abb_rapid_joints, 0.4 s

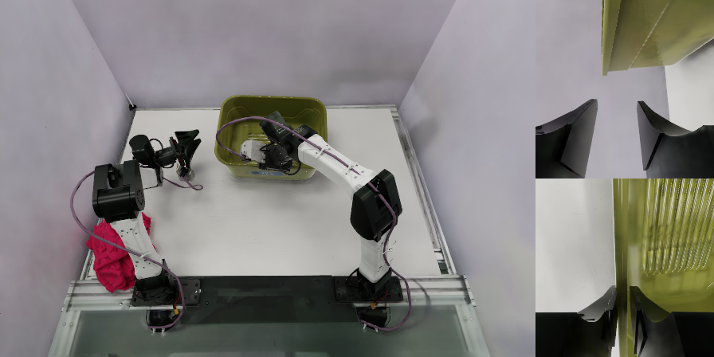R joints 39 111 98 -52 -4 -50, 366 -43 144, 30 32 -90, 95 -8 29, 10. L joints 9 118 57 55 77 95, 482 236 152, 41 -91 -3, -4 2 -100, 43. Camera -160 -10 949, 51 0 -86, -2 -100 -1
T_ROB_R: MoveAbsJ [38.8,111.0,98.3,-52.1,-3.9,-49.9], vmax, fine, tool0;
T_ROB_R: g_MoveTo 10.0;
T_ROB_L: MoveAbsJ [9.4,118.5,56.6,55.0,76.7,94.8], vmax, fine, tool0;
T_ROB_L: g_MoveTo 42.6;

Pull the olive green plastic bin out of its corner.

T_ROB_R: MoveAbsJ [39.7,111.2,99.1,-54.9,-6.8,-52.5], vmax, fine, tool0;
T_ROB_R: g_MoveTo 0.0;
T_ROB_L: MoveAbsJ [9.7,118.4,56.4,53.0,78.4,97.0], vmax, fine, tool0;
T_ROB_L: g_MoveTo 42.0;
